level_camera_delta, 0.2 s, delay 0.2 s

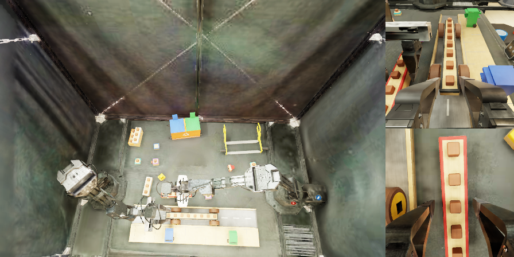R -83 1214 209, -38 92 -1, -1 0 100, 52. L -120 1176 103, 90 44 -3, -3 -1 -100, 31. Camera 1240, 0 90 44, 100 0 0

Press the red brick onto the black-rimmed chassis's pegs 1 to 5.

R499499502500500500448 L498504501502501501469
